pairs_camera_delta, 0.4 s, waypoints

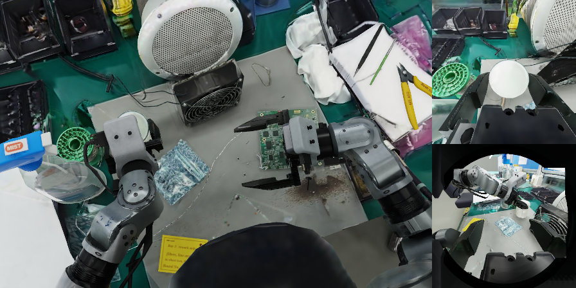R 46 19 596, -98 16 14, -12 -95 27, 82. L -149 -27 672, -23 -66 72, 96 -26 7, 62. Camera 714, 0 -26 -96

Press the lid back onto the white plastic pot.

R: position x=+0 y=+0 z=+0 rotation rx=-0.1 ry=+0.0 rz=+0.1 grip=+1 | L: position x=+0 y=+6 z=+23 rotation rx=+0.4 ry=+0.1 rz=+0.2 grip=-41
